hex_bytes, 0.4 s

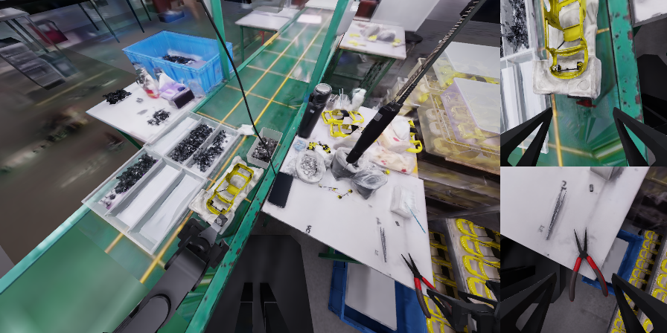R 550 529 -115, 2 88 47, 100 0 -4, 84. L -139 501 44, -1 88 48, 78 31 -54, 93. Base. Camera 599, -1 86 51, 100 1 0

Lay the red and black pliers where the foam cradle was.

7F27E28208247EE80E2628008008008008008000EC800800800
